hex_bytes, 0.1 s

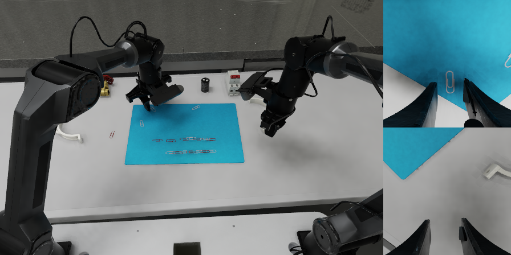R 200 497 417, 0 100 -3, 63 2 78, 26. L -127 572 578, -5 100 7, -78 0 -63, 27. Camera 596, 0 76 64, 100 0 0

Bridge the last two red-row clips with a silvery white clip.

800800800800800800BB980280182B800800800BA0
